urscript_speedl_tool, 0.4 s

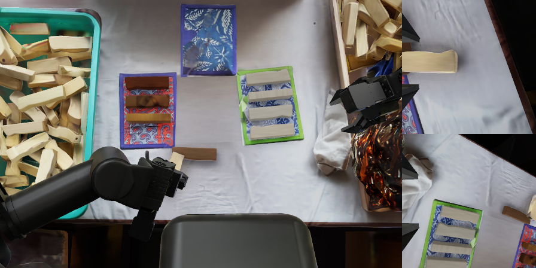R 308 977 227, -41 90 -15, -34 0 94, 55. L -78 1102 111, 8 97 22, -94 0 35, 54. Camera 1171, 0 98 19, 100 0 0

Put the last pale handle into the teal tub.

speedl(in_tool([-0.004, -0.001, 0.000, 0.00, 0.00, 0.00]), a=5) # right
rq_move(123) # right
speedl(in_tool([-0.003, -0.001, 0.016, -0.01, 0.02, 0.00]), a=5) # left
rq_move(124) # left
